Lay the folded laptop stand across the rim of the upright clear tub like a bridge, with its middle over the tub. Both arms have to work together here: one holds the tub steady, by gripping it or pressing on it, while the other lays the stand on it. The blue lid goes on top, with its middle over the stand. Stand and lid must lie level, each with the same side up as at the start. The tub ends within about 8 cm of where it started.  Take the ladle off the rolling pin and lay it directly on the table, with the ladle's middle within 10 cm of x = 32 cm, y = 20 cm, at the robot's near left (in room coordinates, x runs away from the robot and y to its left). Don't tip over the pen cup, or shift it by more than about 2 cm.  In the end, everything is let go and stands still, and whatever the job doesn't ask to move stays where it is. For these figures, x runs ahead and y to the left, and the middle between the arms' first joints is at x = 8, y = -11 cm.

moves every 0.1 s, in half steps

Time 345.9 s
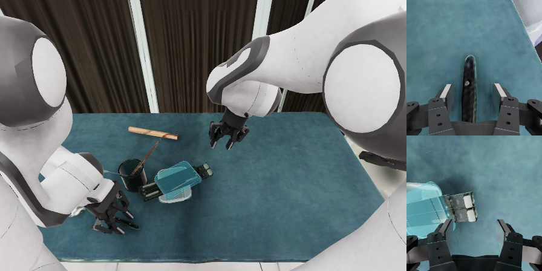C545 R514648388469595493593532520050e554525294 L435685335544589485469499405045e436526295

L503412506
L508396513504494498500
L512388517507492493500
L511390509509490493500
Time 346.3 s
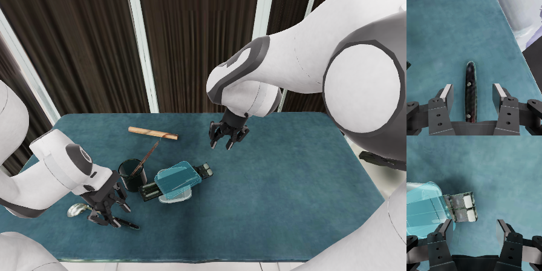C545 R514648388469595493593532520050e554525294 L435673337543589482467497406045e425523280

L506398499507492493500
L503418494505492495500
L501434490506494497500
L499458490504494502500
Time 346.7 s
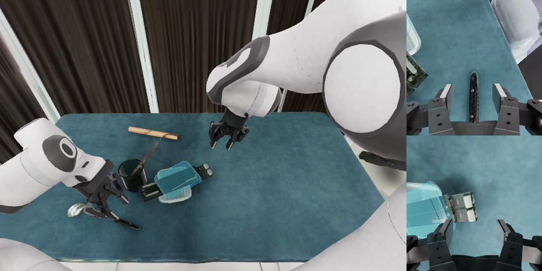C545 R514648388469595493593532520050e554525294 L436663337546588485469500405045e417524263

L497474490
L495486493
L493490493
L489492495
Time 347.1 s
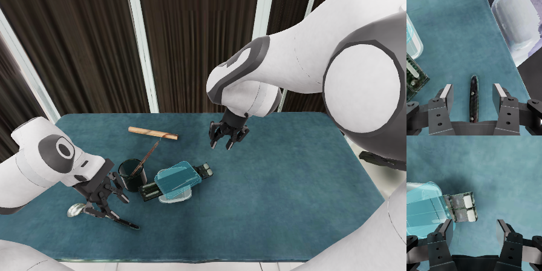C545 R514648388469595493593532520050e554525294 L437661336546588486469501405045e416524259

L489492495
L492492497
L496494497
L498496498
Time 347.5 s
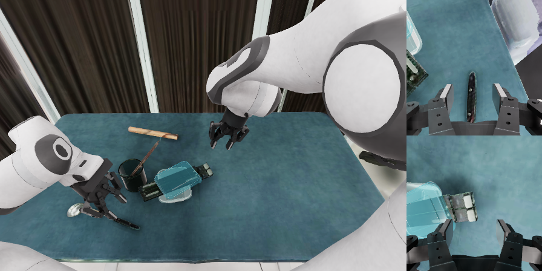C545 R514648388469595493593532520050e554525294 L436660336545588487471501404045e416525257

hold
hold
hold
hold
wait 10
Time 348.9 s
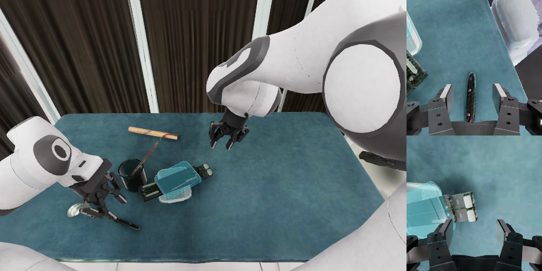C545 R514648388469595493593532520050e554525294 L436660335545588487471501404045e416525256

hold
